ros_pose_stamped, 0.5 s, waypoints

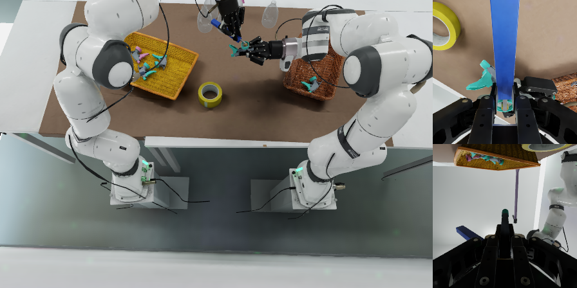R 436 -66 202, -10 99 0, -99 -10 -1, 15. L 464 -39 258, -22 -32 -92, 78 -62 3, 20. Camera -278 19 1054, 33 1 -94, 3 -100 0
right_pose: {position: {x: 0.4359, y: -0.0658, z: 0.2019}, orientation: {x: -0.525, y: 0.472, z: 0.524, w: 0.476}}
right_gripper: {position: 0.0146}
left_pose: {position: {x: 0.4642, y: -0.0391, z: 0.2580}, orientation: {x: 0.884, y: 0.423, z: -0.171, w: 0.101}}
left_gripper: {position: 0.0200}

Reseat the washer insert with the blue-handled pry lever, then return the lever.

right_gripper: {position: 0.0004}
left_pose: {position: {x: 0.4637, y: -0.0370, z: 0.2621}, orientation: {x: 0.882, y: 0.421, z: -0.182, w: 0.107}}
left_gripper: {position: 0.0004}
